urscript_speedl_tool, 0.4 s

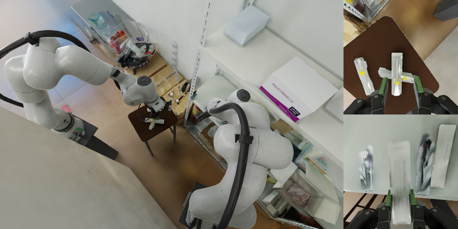R 341 1115 464, -1 99 16, 71 12 -70, 30. L -89 1099 438, 13 98 -13, -5 -12 -99, 48. Camera 1938, 0 93 37, 100 0 0

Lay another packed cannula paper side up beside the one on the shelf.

speedl(in_tool([0.036, 0.027, 0.034, -0.12, 0.07, 0.08]), a=5) # right
rq_move(254) # right
speedl(in_tool([-0.003, 0.005, 0.026, 0.11, -0.14, 0.04]), a=5) # left
rq_move(120) # left
